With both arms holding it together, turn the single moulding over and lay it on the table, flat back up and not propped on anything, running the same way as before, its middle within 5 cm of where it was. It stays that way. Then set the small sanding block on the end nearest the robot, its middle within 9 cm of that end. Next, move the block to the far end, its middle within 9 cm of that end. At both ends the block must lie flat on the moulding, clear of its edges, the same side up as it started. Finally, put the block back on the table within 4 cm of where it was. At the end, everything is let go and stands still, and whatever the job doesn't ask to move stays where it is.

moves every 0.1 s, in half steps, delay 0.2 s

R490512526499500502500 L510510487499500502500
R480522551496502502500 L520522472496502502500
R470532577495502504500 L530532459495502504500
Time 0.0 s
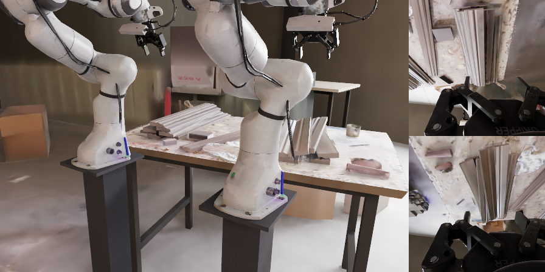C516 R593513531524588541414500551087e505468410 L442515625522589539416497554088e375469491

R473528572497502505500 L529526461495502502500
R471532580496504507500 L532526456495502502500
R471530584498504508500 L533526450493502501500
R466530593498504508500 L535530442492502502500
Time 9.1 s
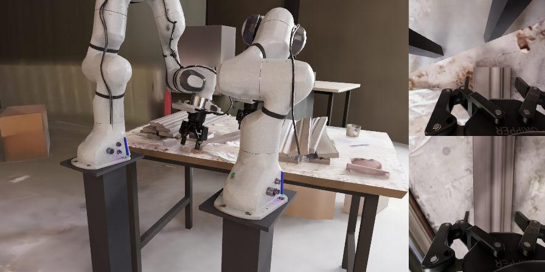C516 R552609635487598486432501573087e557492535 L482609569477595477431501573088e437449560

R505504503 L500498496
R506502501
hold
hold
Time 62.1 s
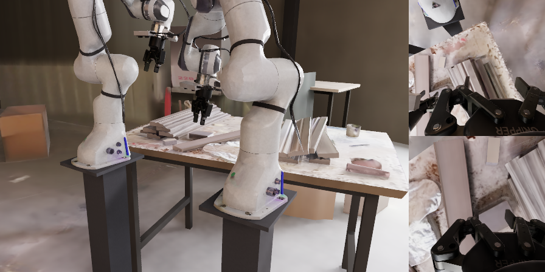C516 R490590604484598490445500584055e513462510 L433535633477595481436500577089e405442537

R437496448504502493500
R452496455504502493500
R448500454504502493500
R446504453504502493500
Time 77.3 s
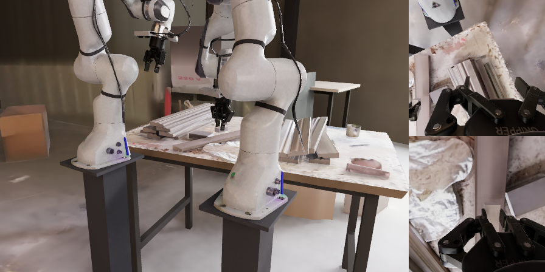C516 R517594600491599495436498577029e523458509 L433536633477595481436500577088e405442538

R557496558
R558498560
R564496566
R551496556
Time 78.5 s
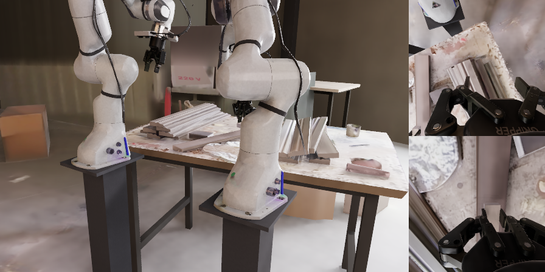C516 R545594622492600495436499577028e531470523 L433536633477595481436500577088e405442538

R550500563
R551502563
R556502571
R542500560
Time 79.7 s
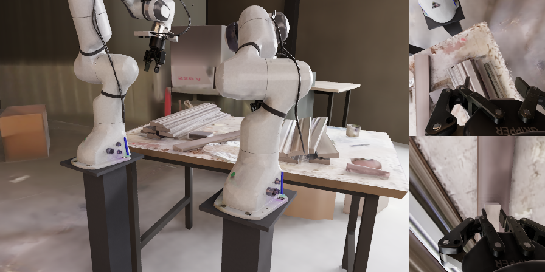C516 R569598642492600494436500577028e543491537 L433536633477595481436500577088e405442538

R490510513
R488510509
R486508508
R488504509
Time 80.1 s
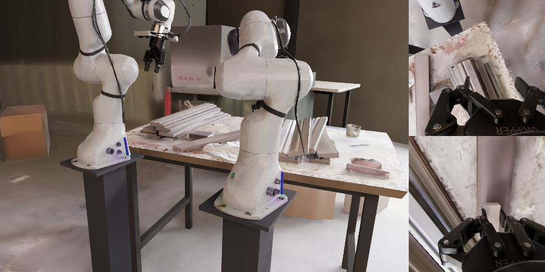C516 R571600644492600494436500577028e544495538 L433536633477595481436500577088e405442538

R490502510
R491502508
R491502508
R491502508
R491502508
R491502508
R491502508
R493502505
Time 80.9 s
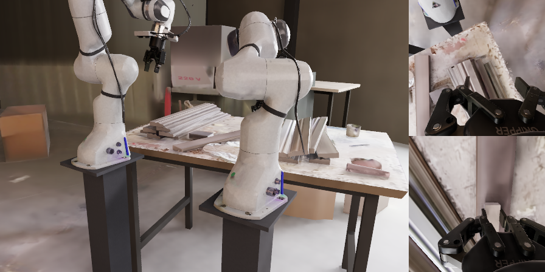C516 R571601644492600494436500577028e544496539 L433536633477595481436500577088e405442538

R494502503
R496502500
R497502498
R497502498
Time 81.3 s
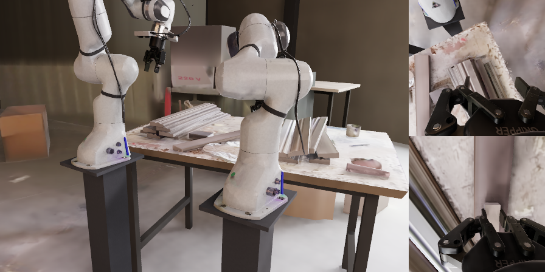C516 R570601645492599493435500576028e544498539 L433536633477595481436500577088e405442538

hold
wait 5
R499502497
R499502497498500499531
R499502497498500499531
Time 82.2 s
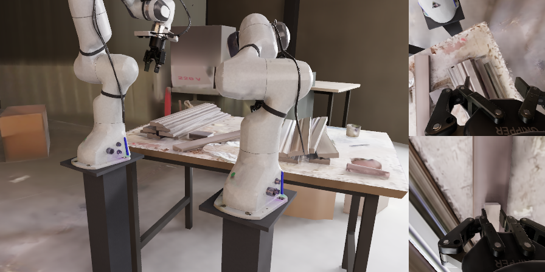C516 R570601645491599493436500577028e544498539 L433536633477595481436500577088e405442538

R499502497498500499531
R503500499501500498523
R504490505501500498510
R508484507
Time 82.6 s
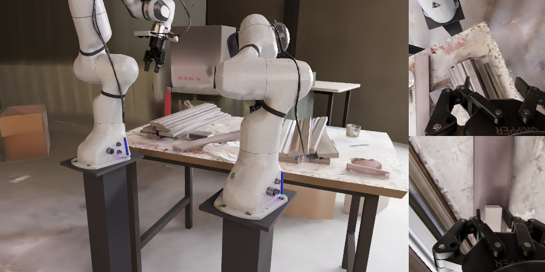C516 R569603644491599492436500576055e544499539 L433536633477595481436500577088e405442538

R508482507
R505486503
R502492501
R499496497
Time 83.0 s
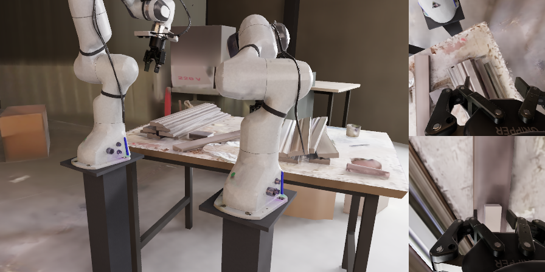C516 R570602645492599493436500576059e544499540 L433536633477595481436500577088e405442538

R498496495
R498498495
R498500495
R498502495
R498502495
R498502495
R498502495
R498502495
R500502496
R500502496
R499502497
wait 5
R500500500501500498460
R500500500501500498460
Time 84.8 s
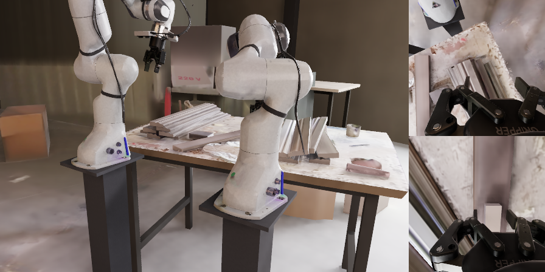C516 R570602645492599492436500577059e544499540 L433536633477595481436500577088e405442538

R500500500501500498460
R502500501501500498460
R502500501501500498470
R503500502501500498470
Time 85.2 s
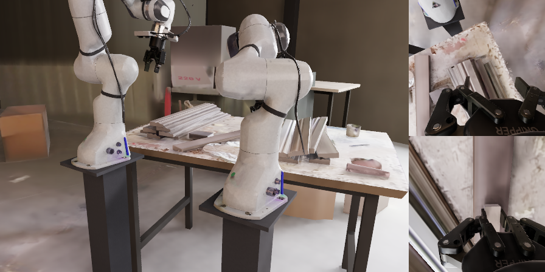C516 R569602645491599492436500577029e544499539 L433536633477595481436500577088e405442538

R503500502503500499470
R501500503
hold
hold
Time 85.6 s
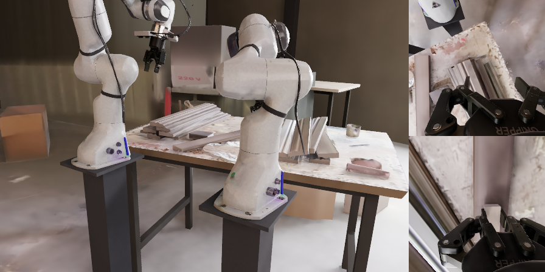C516 R570602645492599493436500577029e544498539 L433536633477595481436500577088e405442538

hold
R500488500
R500476500
R476470486500502500490
R449466471497506501490
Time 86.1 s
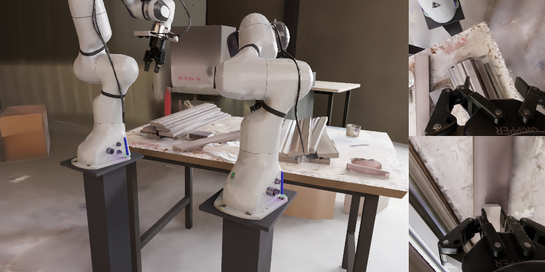C516 R569601645492599493436500577029e544497539 L433536633477595481436500577088e405442538

R426468456497508501490
R439476461498506499490
R438482456
R438486451498506499490
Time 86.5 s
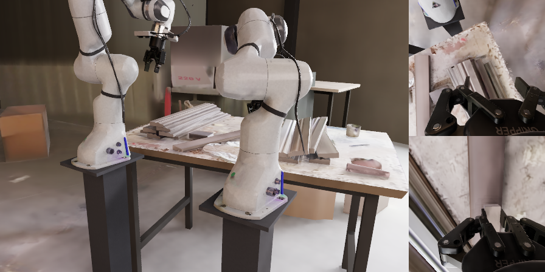C516 R563597643491599493438500578029e541492537 L433536633477595481436500577088e405442538

R433490448500506500490
R448492457
R444490457500504500490
R440488455500506500490
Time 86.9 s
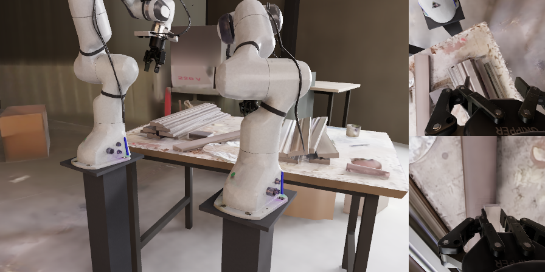C516 R552596637491599493439500579029e535483533 L433536633477595481436500577088e405442538

R433488453500506500490
R447490463
R443490463
R439490461501506498490
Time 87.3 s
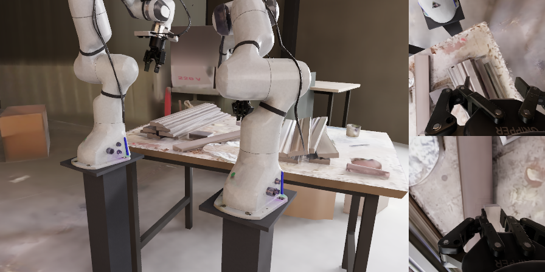C516 R542595631491599493440500580029e531477529 L433536633477595481436500577088e405442538

R432490457501506498490
R448490466
R444490466
R442490465501504498490
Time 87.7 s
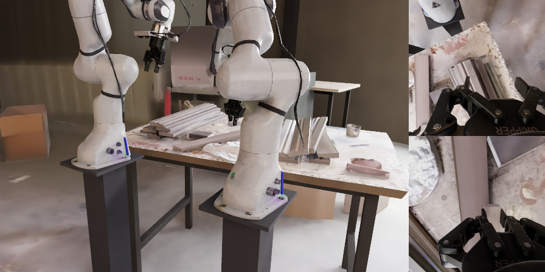C516 R531595625491599493441501581029e527472525 L433536633477595481436500577088e405442538

R434490463503506499490
R449490471
R446490470
R444490469500506500490
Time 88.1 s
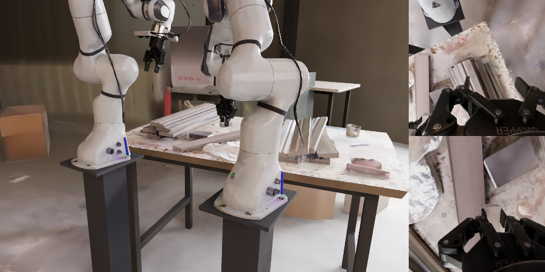C516 R520595618491599493442500582029e523468520 L433536633477595481436500577088e405442538

R436490464500506500490
R450490474
R446492474
R442492472503506499490
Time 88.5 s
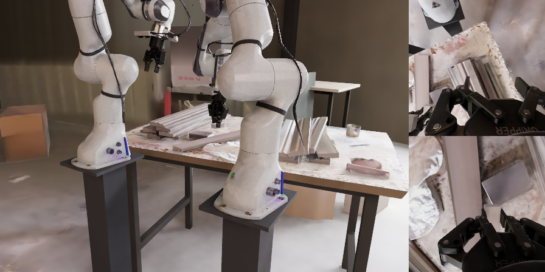C516 R511594613491599493443501582029e521465517 L433536633477595481436500577088e405442538

R434492467503506499490
R449492476503506499490
R446492474
R443492475503506499490
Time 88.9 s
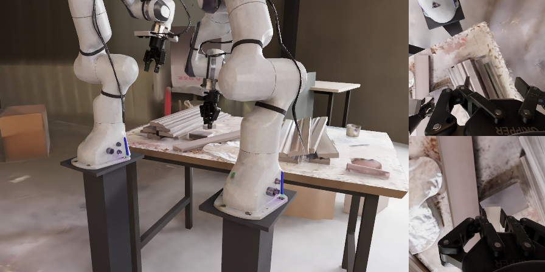C516 R501595607491599493444501583029e518463514 L433536633477595481436500577088e405442538

R434494470503506499490
R447494479503506499490
R444494477
R442494476500506500490
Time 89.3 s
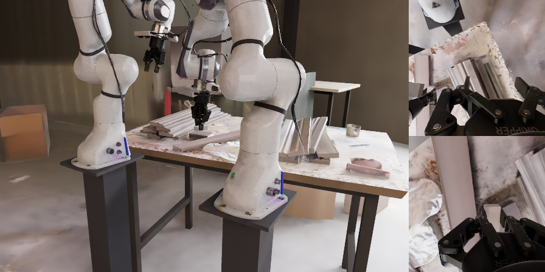C516 R491595601491599493446501584029e516461511 L433536633477595481436500577088e405442538

R433496472500508500490
R448494482502506501490
R445496480503506499490
R441498478503506499490
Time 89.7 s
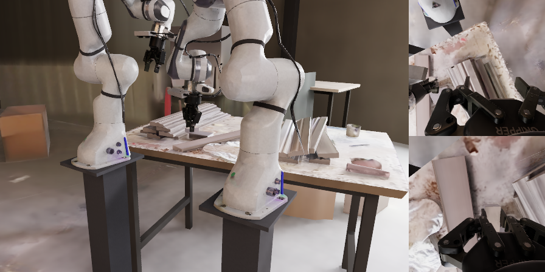C516 R481596595491599493447501585029e513460508 L433536633477595481436500577088e405442538

R431500472503508499490
R445498483502508501490
R445508483502506501490
R451512486502506501490
